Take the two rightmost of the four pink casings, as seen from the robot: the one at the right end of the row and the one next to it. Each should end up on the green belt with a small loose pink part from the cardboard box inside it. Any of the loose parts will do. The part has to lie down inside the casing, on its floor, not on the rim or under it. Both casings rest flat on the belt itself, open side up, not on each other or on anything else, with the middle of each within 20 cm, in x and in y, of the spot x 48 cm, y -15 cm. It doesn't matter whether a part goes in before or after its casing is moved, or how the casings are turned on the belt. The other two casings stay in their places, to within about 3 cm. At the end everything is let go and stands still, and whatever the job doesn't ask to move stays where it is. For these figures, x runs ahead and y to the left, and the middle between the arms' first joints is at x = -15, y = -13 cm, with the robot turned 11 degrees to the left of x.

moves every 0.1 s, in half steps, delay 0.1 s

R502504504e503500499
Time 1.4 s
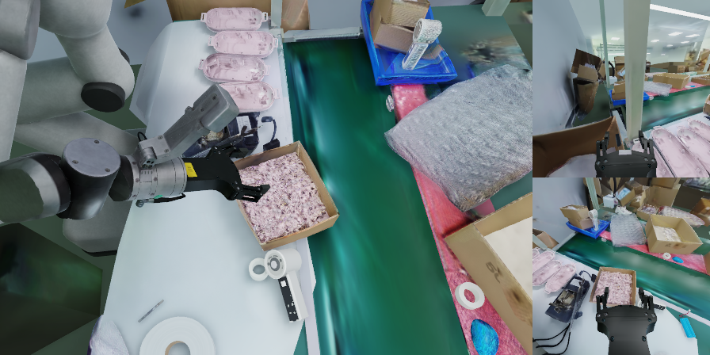C562 R495630323572559537546498411070e382631313 L486654508595523477477500403069e351640492

R510518514499496504500e512500496
R520536528501492510500e524502492
R530552539500488512500e537500488
R533566548497484515500e544500488
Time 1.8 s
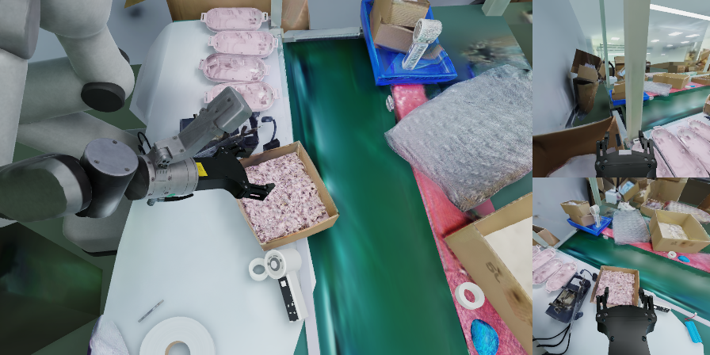C562 R498636327568562539549501413070e385631312 L486654508595523477477500403069e351640492

R533578555492482519500e552498486
R529584557490482520500e555494486
R523588553487482520500e555490486
R515592543483482522500e555486486
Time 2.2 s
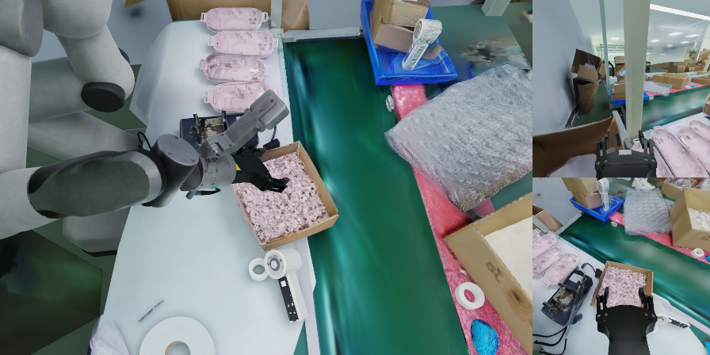C562 R504652337554573542559503419070e394630310 L486654508595523477477500403069e351640492

R510588533480482523500e553484485
R503582521478484519500e548482486
R498572511479486517500e538482489
R494560501481488514500e532484492
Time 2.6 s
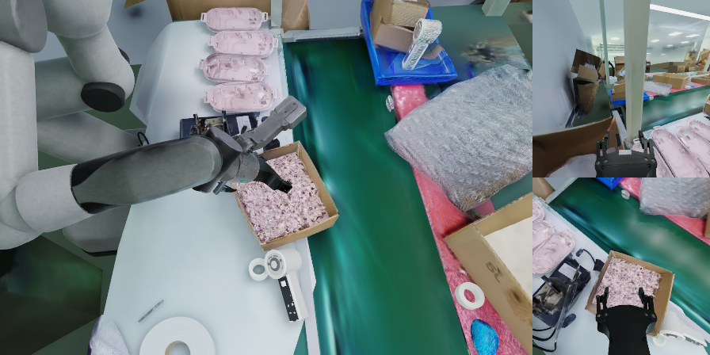C562 R505671343537585537568502426070e403628307 L486654508595523477477500403069e351640492

R496544495485492509500e523488494
R499526494490496505500e513492494
R499510497e507496497
hold
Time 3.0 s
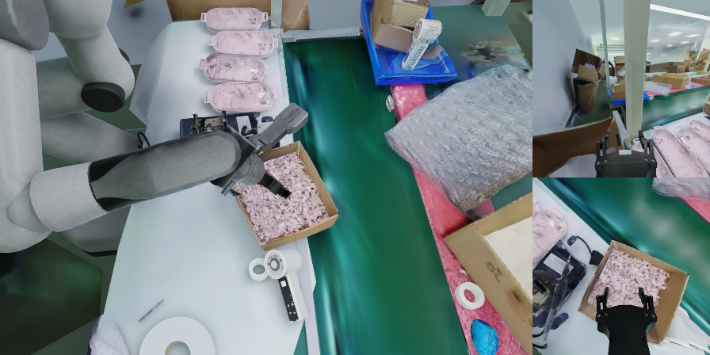C562 R504679343530590531571500430070e407625306 L486654508595523477477500403069e351640492

hold
hold
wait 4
R500506500500498500460
R500512500500498500460
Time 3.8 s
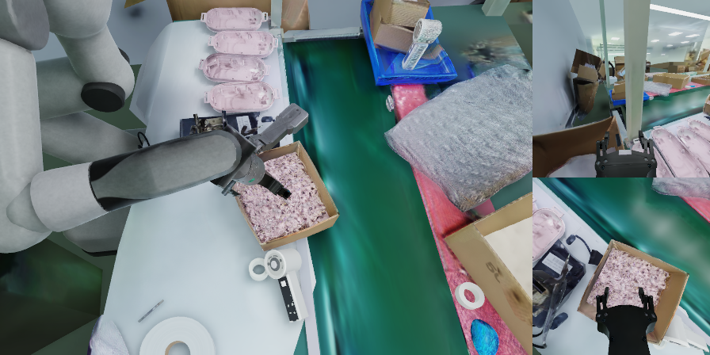C562 R504679343530591530571500430065e407625306 L486654508595523477477500403069e351640492

R500516500500496500462
R499518502502496501481
R499518502502498501492e502492494
R501518503e502490494
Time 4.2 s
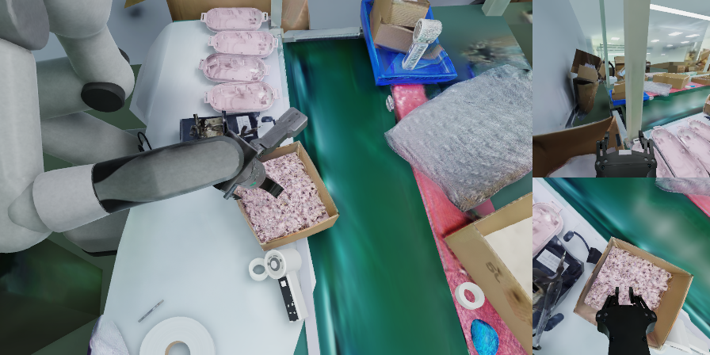C562 R504682343529591531572500431023e407625306 L486654508595523477477500403069e351640492

R498516499
R499516502
R499518502
R498520503
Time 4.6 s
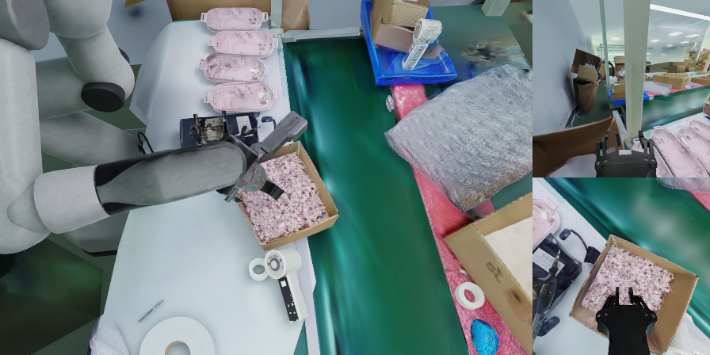C562 R504685342529591531573500431022e408625306 L486654508595523477477500403069e351640492

R498516503
R498514503
R499510502500500500489
R499506502500500500489
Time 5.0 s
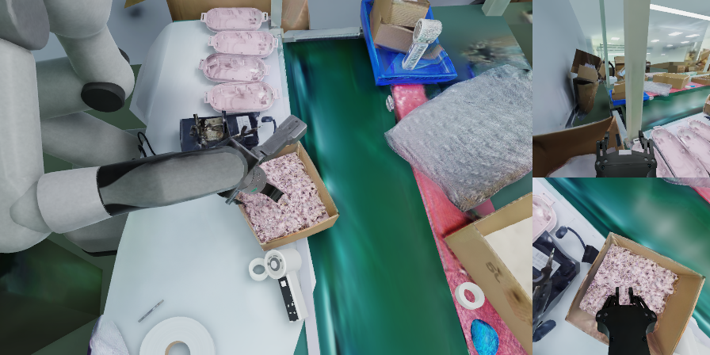C562 R504688342529591530573500431021e408626306 L486654508595523477477500403069e351640492

R498504503502498501481
R498504503502498501486
R499504502500500500492
R499502502500500500492
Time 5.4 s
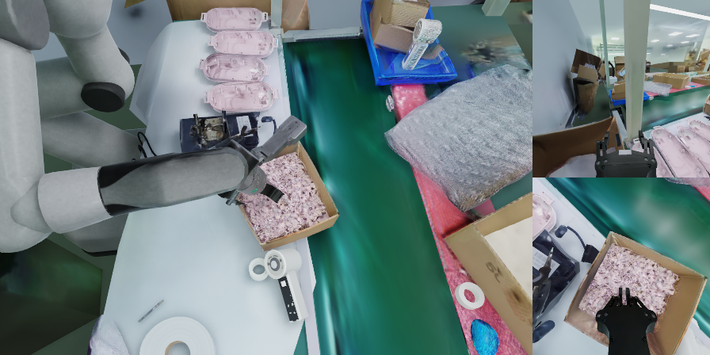C562 R504688342529591531573500432008e408626307 L486654508595523477477500403069e351640492

R497494501500500500492
R497486501
R500478500
R501476498
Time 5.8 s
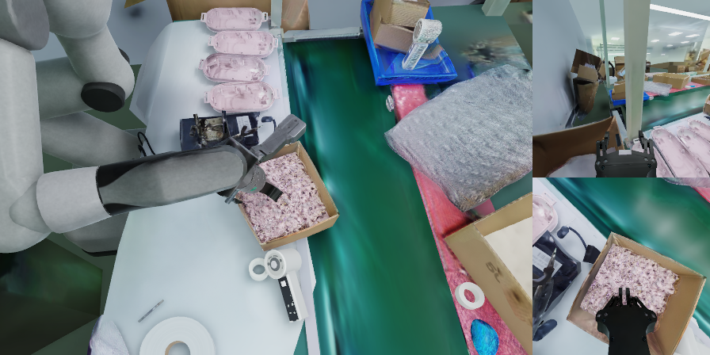C562 R504687343529591531573500431008e407625306 L486654508595523477477500403069e351640492

R503474499
R503474499
R503474499
R503474499e504478486
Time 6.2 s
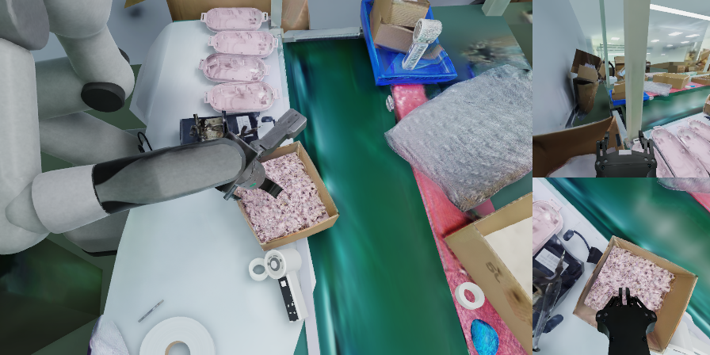C562 R503683343529591531573500431008e408624305 L486654508595523477477500403069e351640492

R503474499e504476486
R503476495
R503484499
R503490499
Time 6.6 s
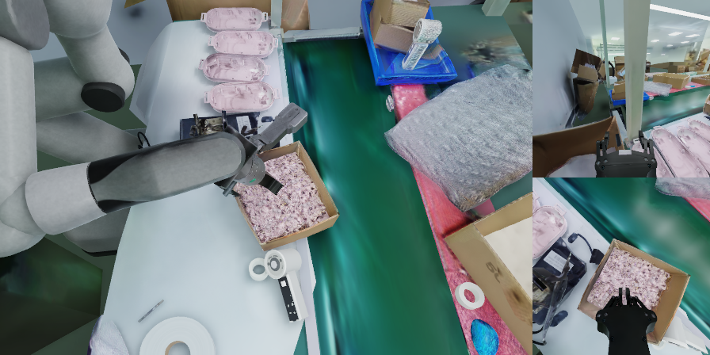C562 R503679343529591531573500431008e408620303 L486654508595523477477500403069e351640492

R503494499
R503496499
hold
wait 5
R504492512501498498492e506496499
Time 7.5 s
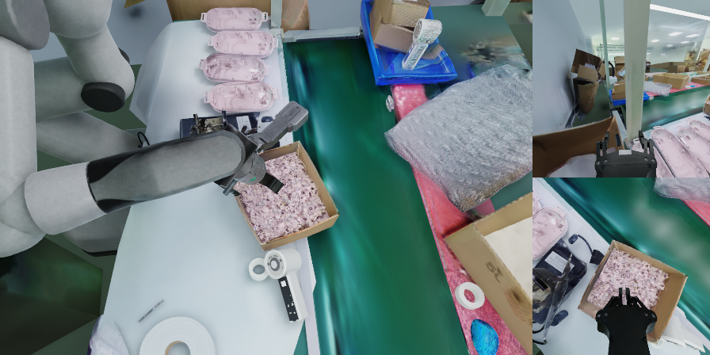C562 R504678343529591531573500431009e409620303 L486654508595523477477500403069e351640492

R511470545503492495492e519484493
R511446581504484493492e535468490
R504432600503480492492e543452485
R489430598502480494492e543440482
